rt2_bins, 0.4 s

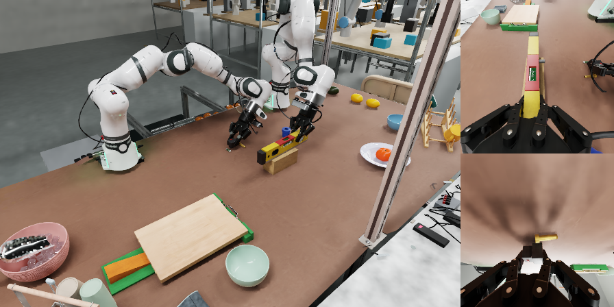R 191 -8 34, 8 -71 -70, 99 10 1, 44. L 460 153 117, 2 -57 -82, -100 -1 -2, 33. Camera 1270 -850 857, -67 51 -55, 61 79 -1

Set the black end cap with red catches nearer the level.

0 128 129 138 128 128 128 243 128 128 128 128 128 128 255
